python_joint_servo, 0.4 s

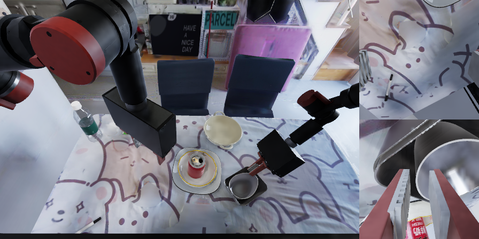R joints 12 82 -77 -76 27 -47 -109, 383 -271 70, -23 57 -79, -96 2 29, 13. L joints -20 97 -16 -91 -110 102 -66, 327 74 306, 1 -1 -100, -60 -80 0, 70. Torso joints 522. Base. Head 0 49. Camera 108 0 671, 66 0 -75, 0 -100 0
right.servo_j([0.206, 1.426, -1.343, -1.327, 0.477, -0.814, -1.907])
right.gripper.move(0.013)
left.servo_j([-0.353, 1.689, -0.273, -1.591, -1.921, 1.774, -1.149])
left.gripper.move(0.070)
torso.move(0.522)
base.move(0.000, 0.000, 0.000)
head.move(0.000, 0.849)

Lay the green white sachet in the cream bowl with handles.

right.servo_j([0.371, 1.402, -1.398, -1.352, 0.463, -0.947, -1.857])
right.gripper.move(0.063)
base.move(0.000, 0.000, -0.001)
